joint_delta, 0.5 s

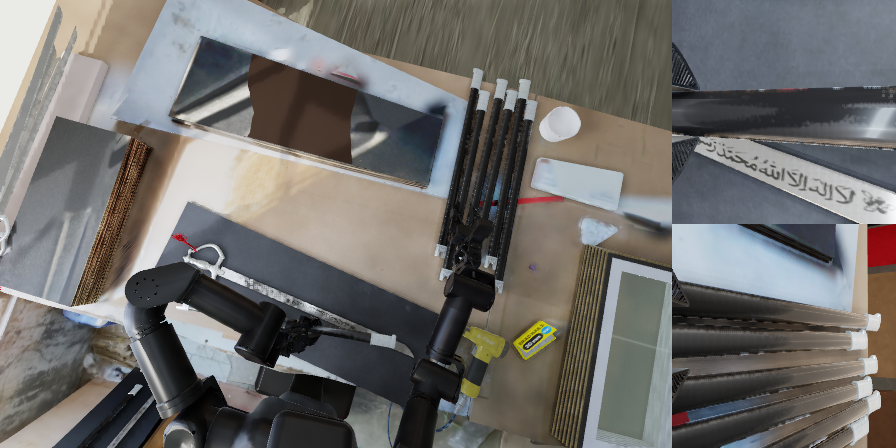R joints -42 -15 5 -61 -10 40 9, 744 -317 56, 83 5 -56, 6 -100 -1, 42. L joints 79 135 67 -147 -72 -49 -34, 195 43 91, 7 -38 -92, 99 15 1, 31. Camera 417 52 1190, 11 4 -99, 31 -95 0

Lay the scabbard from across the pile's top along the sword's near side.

R461498530593488447499499 L583584429486365465502469
